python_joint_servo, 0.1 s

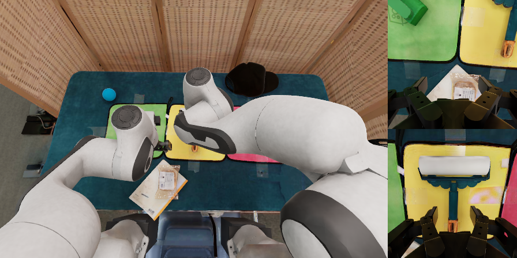R joints -8 15 34 -131 -15 143 -10, 478 -13 119, 1 0 -100, 4 -100 0, 55. L joints 7 -23 -27 -164 -17 142 -55, 332 146 154, 0 0 -100, 8 -100 0, 85. Camera 159 -14 879, 35 1 -94, 4 -100 0
right.servo_j([-0.140, 0.270, 0.594, -2.285, -0.261, 2.503, -0.179])
right.gripper.move(0.055)
left.servo_j([0.118, -0.399, -0.479, -2.859, -0.294, 2.482, -0.965])
left.gripper.move(0.085)

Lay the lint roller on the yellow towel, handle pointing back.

right.servo_j([-0.143, 0.270, 0.596, -2.285, -0.260, 2.500, -0.181])
